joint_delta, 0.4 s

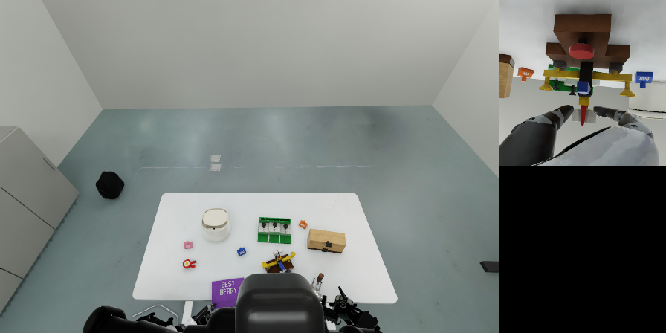R joints -8 -40 54 120 119 -21 -2, 300 -105 57, 86 15 -48, -22 97 -8, 23, tips -25 136 200, -32 177 214, -39 127 163, -60 130 156, -81 134 150. L joints -26 59 19 -110 -37 -6 -21, 200 200 -36, 78 -63 0, 0 0 -100, 6, tips 29 120 188, 30 164 198, 37 127 148, 58 132 141, 79 136 135. Camera -72 22 1126, 69 1 -73, -2 -100 -3

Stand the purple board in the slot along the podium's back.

R500500500500500500500504t500501500i500499500 L492519500479500505504494t500500500i500501500
